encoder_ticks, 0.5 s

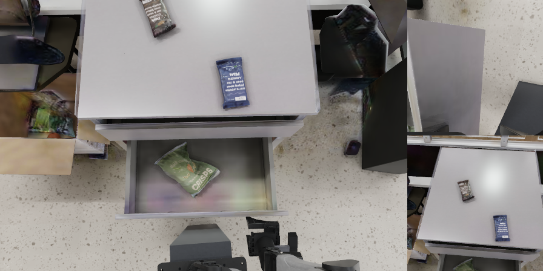R joints -96 191 69 32 -31 -5, 67 -166 -404, 52 -6 -85, -86 0 -52, 73. Camera 147 -13 742, 23 -2 -97, -8 -100 0
953,4219,2831,2411,1691,1991,73

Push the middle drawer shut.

1320,4265,2873,2634,1696,2444,74
